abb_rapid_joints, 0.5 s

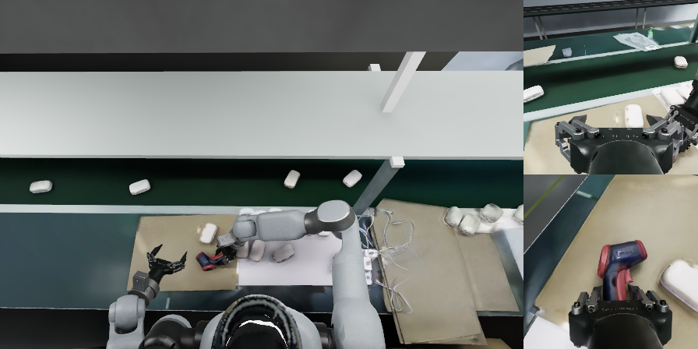R joints 8 87 -87 82 47 -24 -30, 302 203 20, -21 47 -86, 90 43 1, 43. L joints 128 -72 -74 -137 -27 30 30, 310 346 197, 81 -19 -55, -25 -97 -3, 102. Camera 35 -13 1306, 47 2 -88, 1 -100 -2
T_ROB_R: MoveAbsJ [8.3,87.2,-87.0,81.6,47.1,-23.9,-29.8], vmax, fine, tool0;
T_ROB_R: g_MoveTo 43.1;
T_ROB_L: MoveAbsJ [127.7,-72.4,-74.4,-136.7,-26.9,29.7,29.8], vmax, fine, tool0;
T_ROB_L: g_MoveTo 101.8;

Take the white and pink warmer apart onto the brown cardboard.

T_ROB_R: MoveAbsJ [7.7,87.0,-86.2,81.5,46.5,-24.3,-30.4], vmax, fine, tool0;
T_ROB_R: g_MoveTo 66.3;
